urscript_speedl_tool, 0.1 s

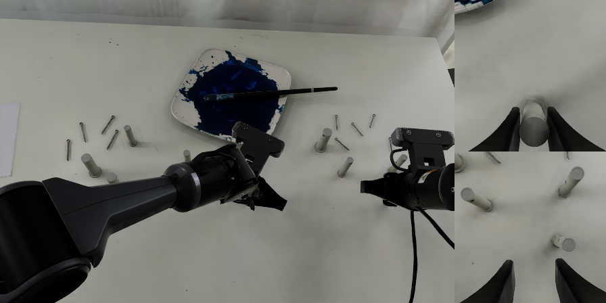R 310 620 269, 1 93 38, 100 2 -7, 32. L 47 659 291, 17 93 32, 88 0 -48, 19. Camera 716, 1 87 49, 100 -2 0

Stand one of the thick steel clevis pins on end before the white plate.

speedl(in_tool([0.003, 0.042, 0.019, -0.08, -0.04, 0.15]), a=5) # right
rq_move(170) # right
speedl(in_tool([0.000, 0.000, 0.000, 0.00, 0.00, 0.00]), a=5) # left
rq_move(240) # left
